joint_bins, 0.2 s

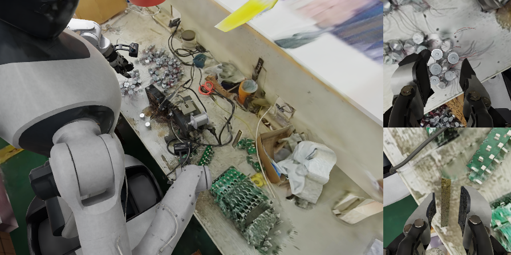R joints -103 -36 77 -123 -56 -35 55, 248 -209 77, 15 40 -90, 94 -34 0, 28. L joints 144 -42 -119 -131 42 -11 -48, 228 360 138, 39 -18 -90, -42 -91 0, 32. Camera 97 -507 985, 25 45 -86, 87 -49 -1

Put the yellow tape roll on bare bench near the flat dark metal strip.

129 128 128 128 129 128 129 66 128 128 128 128 128 128 128 65
